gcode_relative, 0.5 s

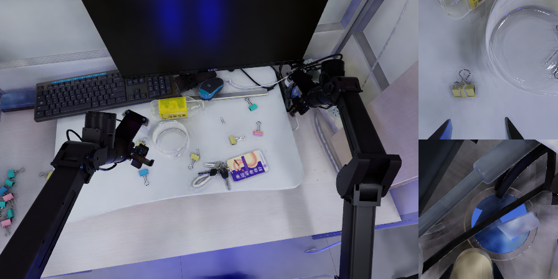R 597 -367 16, 41 20 -89, 51 -86 5, 29. L 453 160 126, 39 -28 -88, -58 -82 0, 43. Camera 151 -3 814, 40 -5 -92, -13 -99 0

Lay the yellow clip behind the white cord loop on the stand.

T1 G91 G1 X-5.3 Y-0.8 Z3.1 A-1.7 B0.0 C1.4 S22.3
T2 G91 G1 X-51.5 Y-32.3 Z-0.7 A-2.2 B-4.1 C3.2 S43.6
